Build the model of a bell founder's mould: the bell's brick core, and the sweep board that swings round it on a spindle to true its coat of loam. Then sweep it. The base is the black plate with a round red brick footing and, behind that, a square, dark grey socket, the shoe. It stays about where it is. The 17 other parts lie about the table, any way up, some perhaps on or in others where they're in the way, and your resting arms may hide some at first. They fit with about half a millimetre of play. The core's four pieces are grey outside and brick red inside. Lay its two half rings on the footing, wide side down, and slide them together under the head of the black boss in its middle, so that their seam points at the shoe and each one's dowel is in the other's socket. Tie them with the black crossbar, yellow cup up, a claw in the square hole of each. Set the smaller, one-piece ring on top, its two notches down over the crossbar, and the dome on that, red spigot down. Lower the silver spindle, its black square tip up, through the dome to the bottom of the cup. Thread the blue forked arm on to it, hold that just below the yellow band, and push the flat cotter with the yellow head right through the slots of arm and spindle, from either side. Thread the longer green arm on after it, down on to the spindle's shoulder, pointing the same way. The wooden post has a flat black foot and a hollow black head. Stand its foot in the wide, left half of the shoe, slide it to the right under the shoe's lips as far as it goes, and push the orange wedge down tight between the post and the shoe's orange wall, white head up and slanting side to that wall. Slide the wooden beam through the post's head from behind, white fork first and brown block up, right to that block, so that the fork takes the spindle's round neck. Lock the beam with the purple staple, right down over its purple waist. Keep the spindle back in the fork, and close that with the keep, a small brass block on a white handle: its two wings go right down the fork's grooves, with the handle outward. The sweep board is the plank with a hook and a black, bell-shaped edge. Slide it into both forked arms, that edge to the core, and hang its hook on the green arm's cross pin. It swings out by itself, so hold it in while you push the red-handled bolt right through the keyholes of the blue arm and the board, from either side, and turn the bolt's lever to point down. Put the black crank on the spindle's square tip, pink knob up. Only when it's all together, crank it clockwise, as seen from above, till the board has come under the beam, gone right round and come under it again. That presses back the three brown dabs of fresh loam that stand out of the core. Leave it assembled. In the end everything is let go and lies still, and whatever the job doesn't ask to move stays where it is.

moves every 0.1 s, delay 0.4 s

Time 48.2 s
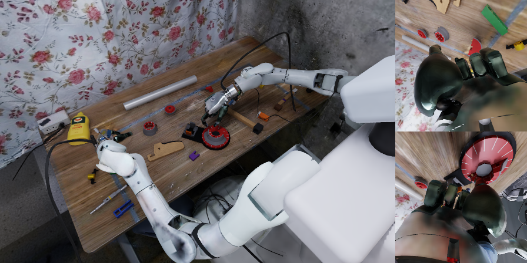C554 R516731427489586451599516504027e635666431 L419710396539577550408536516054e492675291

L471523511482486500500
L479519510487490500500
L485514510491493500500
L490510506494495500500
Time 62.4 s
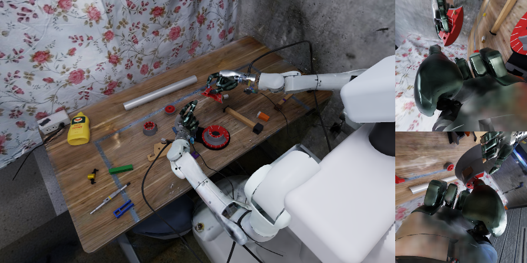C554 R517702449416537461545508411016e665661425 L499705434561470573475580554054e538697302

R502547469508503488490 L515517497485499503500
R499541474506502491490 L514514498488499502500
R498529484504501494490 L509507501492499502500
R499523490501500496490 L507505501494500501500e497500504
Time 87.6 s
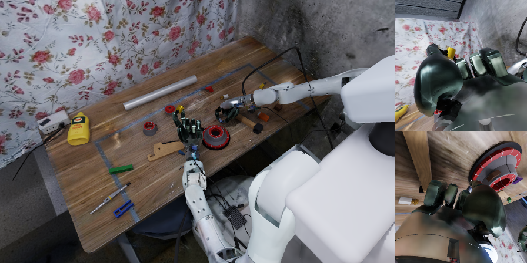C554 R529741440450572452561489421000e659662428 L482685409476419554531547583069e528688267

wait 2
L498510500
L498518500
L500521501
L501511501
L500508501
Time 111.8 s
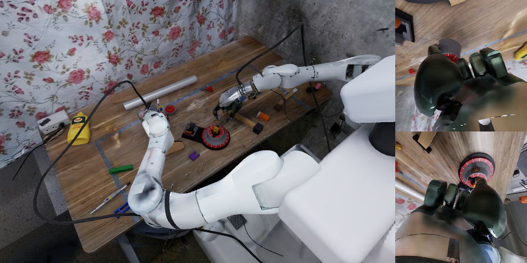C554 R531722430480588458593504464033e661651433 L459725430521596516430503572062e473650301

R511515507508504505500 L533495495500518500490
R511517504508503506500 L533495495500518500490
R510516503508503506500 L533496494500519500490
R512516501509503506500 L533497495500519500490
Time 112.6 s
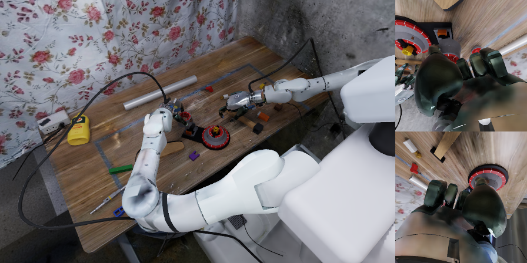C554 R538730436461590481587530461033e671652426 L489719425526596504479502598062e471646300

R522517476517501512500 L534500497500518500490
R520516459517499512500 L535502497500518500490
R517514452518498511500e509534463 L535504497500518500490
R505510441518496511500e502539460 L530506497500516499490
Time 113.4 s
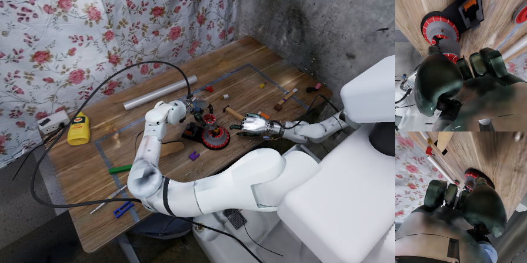C554 R545736416433572518571569487033e677668408 L515719422526596492527501596062e473648312

R474509485505498502500 L505508499
R478506497503499500500 L504507498500501500490
R481504500 L503507497
R487503502 L503506498
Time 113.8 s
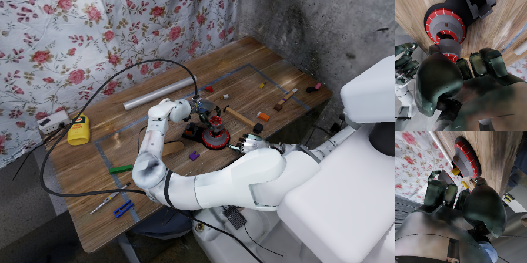C554 R536737396425562524564577505033e671681397 L519721422524596489535502594062e474650318

R491501501 L502505498
R497502501 L503504498
L503503498
L502503498
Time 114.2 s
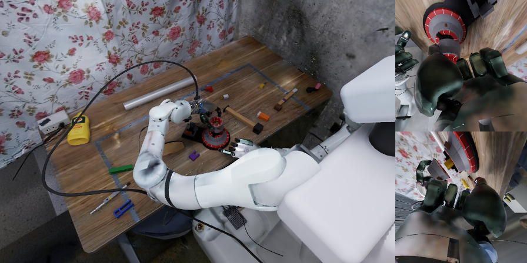C554 R528738395424561524564577507033e665686395 L520723422524597490536501593062e474650318

L502503498
L502503499
L501502499
hold
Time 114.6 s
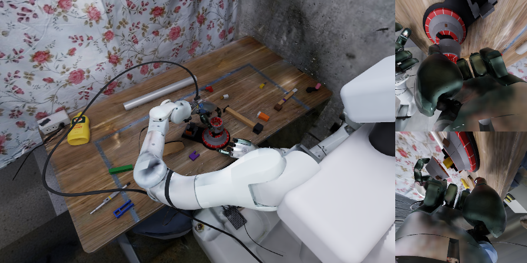C554 R528738395425561525564577507033e664686395 L520723422524596489536501593062e474650318

hold
hold
L500501499499501500490
L499502499498501501490
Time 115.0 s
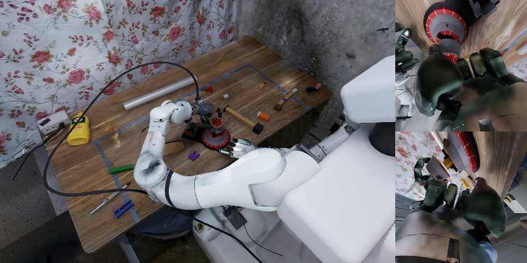C554 R528739395425561525564576507033e664686395 L520724422524596489536502593062e475651319

L499505500
L500505502
L500507501
L501505500
L501506499
L501506500
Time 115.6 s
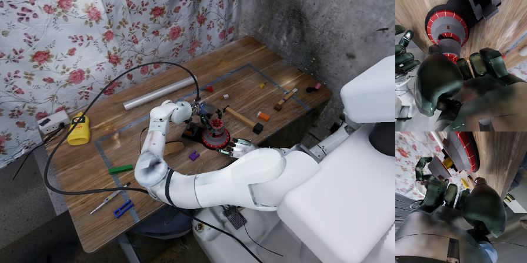C554 R528739395425561525564576507033e664686395 L520726422523596487537503593062e475651319

L501506499
L501505499
L501504500
L501504500
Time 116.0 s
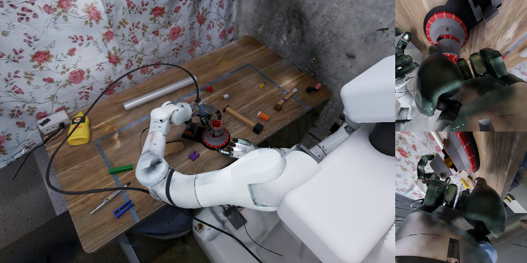C554 R528739395425561525564576507033e664686395 L520728422523596487537503593062e475652320

L501502500
hold
hold
hold
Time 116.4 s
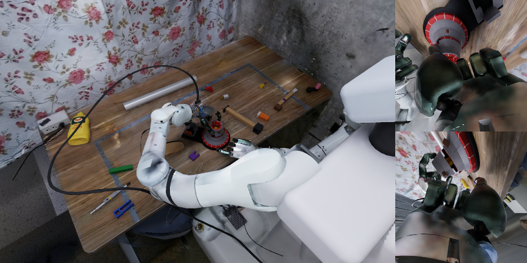C554 R528739395425561525564576507033e664686395 L520729422523596487537503593062e476653320

hold
L500500500501500501490
L500502500
L500503500
L499504500
L499505501
L499507500
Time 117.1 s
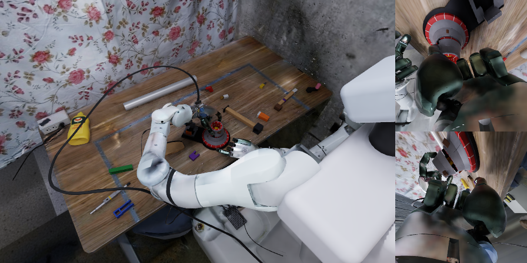C554 R528739395425561525564576507033e664686395 L521730421523597488537503593062e476653320

L498509499
L499508498
L499507497
L498507497
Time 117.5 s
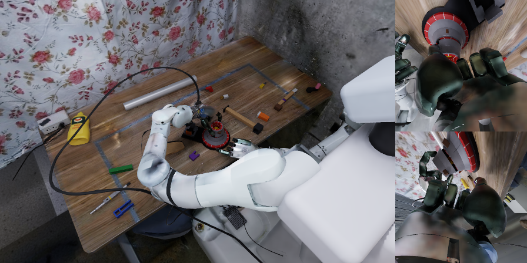C554 R528739395425561525564576507033e664686395 L521730422523597489537502593062e476653320

L498507497
L498507497
L498507497
L498508497
L498507497
L498507496
L498507496
L498507496
L498507496
L498507496
L498502497
L498497497498500501490
L498499497
L498501499
L499503501
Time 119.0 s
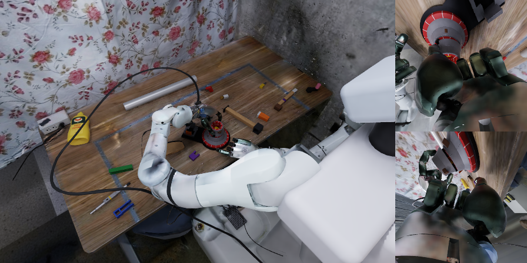C554 R528739395425561525564576507033e664686395 L521730422524597489537502593062e476654320

L499505501
L500505500
L500506499
L500504500
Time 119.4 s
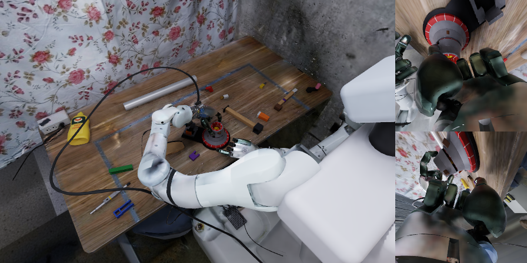C554 R528739395425561525564576507033e664686395 L520731421523596487537503593062e476654320

L500502500
L500502499
L500502499
L500502499
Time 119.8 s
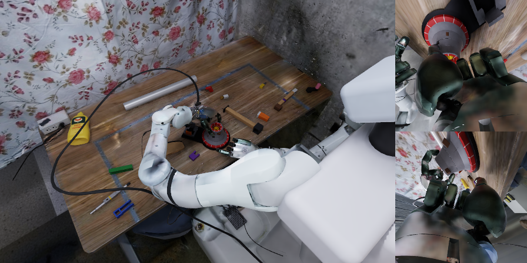C554 R528739395425561525564576507033e664686395 L520732422523596488537503593062e477654321

L500502499
L500502499
L500502500
L500502500
L500502499
L500502499
L500502499
L500502499
L500501500
L500500500
L500500500500500500517
L500501500500500500517
L500501500500500500516
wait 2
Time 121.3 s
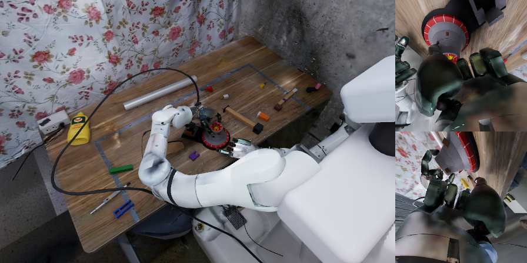C554 R528739395425561525564576507033e664686395 L520732422523596488537503593066e477654321

hold
hold
L497492501
L496484502
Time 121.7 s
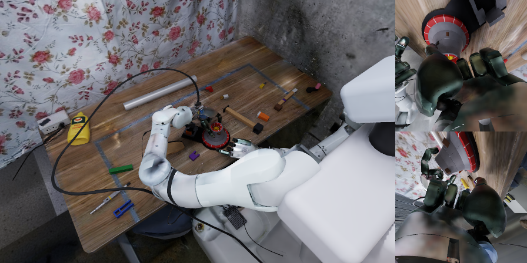C554 R528739395425561525564576507033e664686395 L520732422523596488537503593073e476654321

L492471505
L490463507
L489468508501499501500
L489477508501498501500
L476483515501490500500
L462484522501483500500
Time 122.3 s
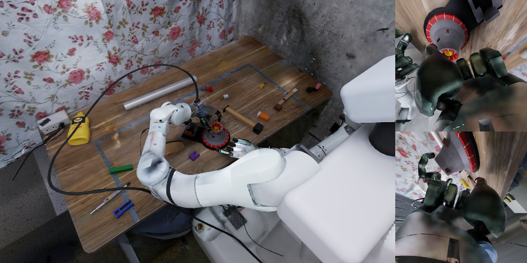C554 R528739395425561525564576507033e664686395 L519724422524596487537504593073e475652320

L449491528501476501500
L446498530501474500500
L446505530501472500500
L446508531501472500500
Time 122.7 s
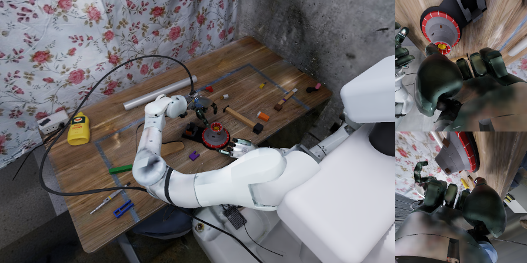C554 R528739395425561525564576507033e664686395 L510717428525596491525503597073e474649319

L448513530501472500500
L449515531502472499500
L451520531501473499500
L452523532501473499500
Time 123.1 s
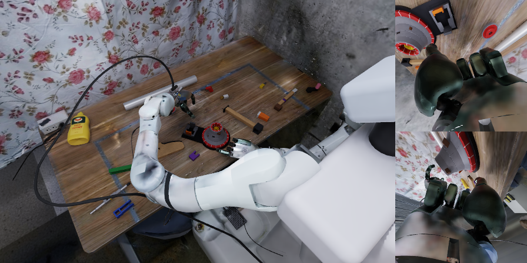C554 R528739395425561525564576507033e664686395 L485718442525597503482501598073e474651317

L463523527501478500500
L473523522501483500500
L486519513500490499500
L494514507500495499500
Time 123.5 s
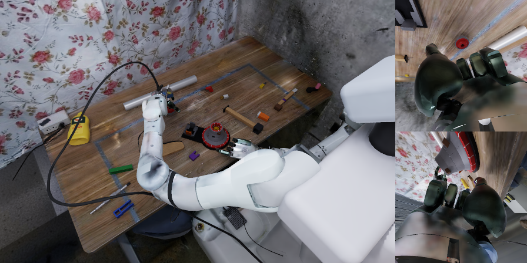C554 R528739395425561525564576507033e664686395 L465726454522596515447499585073e478656323

L498508503
L500505501
L501503500
hold
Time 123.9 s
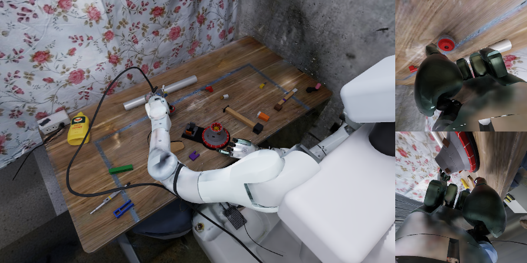C554 R528739395425561525564576507033e664686395 L460732459520596518437499578073e482659329

hold
hold
hold
L502508502499501500500
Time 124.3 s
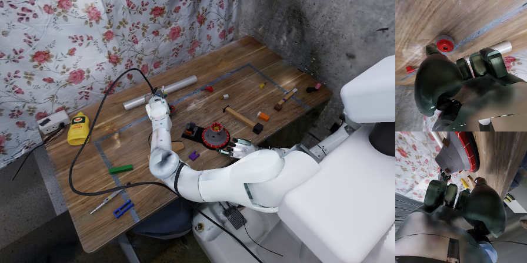C554 R528739395425561525564576507033e664686395 L460733460520596518436499577073e483659331

L503516503499502500500
L504522505
L503523505
L503520504
L503516503
L502512502
L502509502
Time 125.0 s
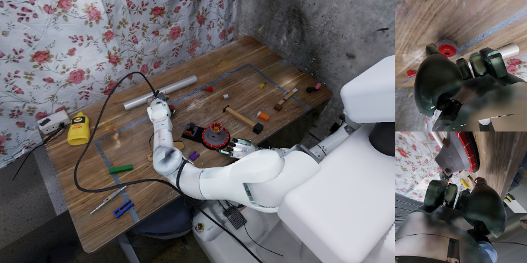C554 R528739395425561525564576507033e664686395 L461741461521596517438500578073e486661334

L500505501
hold
L499499500500500500460
L500498501500501500460
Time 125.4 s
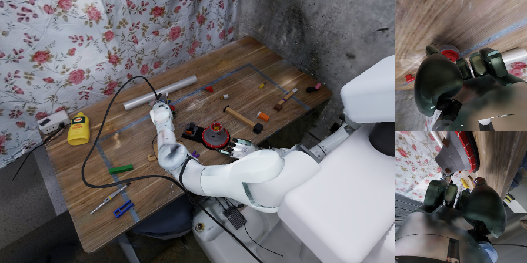C554 R528739395425561525564576507033e664686395 L462746462521596517438500578073e489662338

L500498501500501500460
L498498501500500500460
L499498501500500500460
L500494501
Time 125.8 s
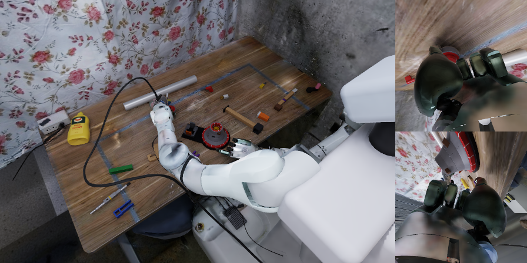C554 R528739395425561525564576507033e664686395 L463747462521596517438500579056e490662338

L500491501
L499481501
L498473500
L498469502
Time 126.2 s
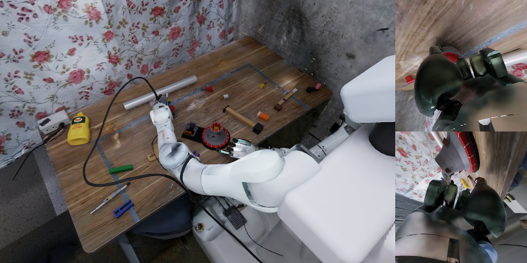C554 R528739395425561525564576507033e664686395 L463746462521596516438500579056e489661338

L499470502
L500481502
L499491501
hold
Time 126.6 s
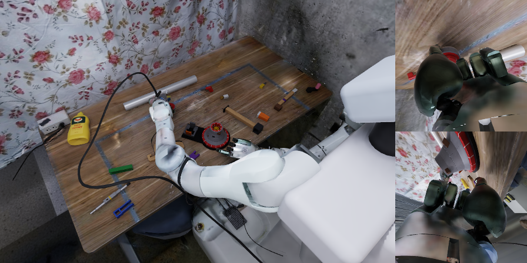C554 R528739395425561525564576507033e664686395 L463738462521596516438501579056e486660335

hold
hold
hold
R501498500 L502491499501499497490
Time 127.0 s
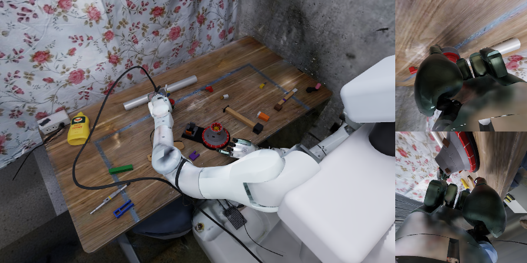C554 R528739395425561525564576507033e664686395 L463734462521596516439500579056e484659333

R503496500 L504483499502499493490
R505491502498499501500 L508474498504499485490
R506486504496499501500 L512470495505498479490
R505474515490498501540 L513469494507497476490
R504462524484497502540 L514470493507497474490
R500453531483496504525 L515474492507497472490
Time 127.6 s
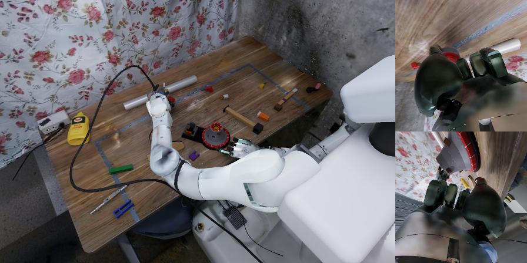C554 R529737396424561524564577507033e666684398 L465728462532593519438505578056e483658331

R497453528482495505507 L514475492507497472490
R497457530482496504500 L514477492507497473490
R497459530483496504500 L514478492506497473490
R496459531483495504500 L515479491506497472490
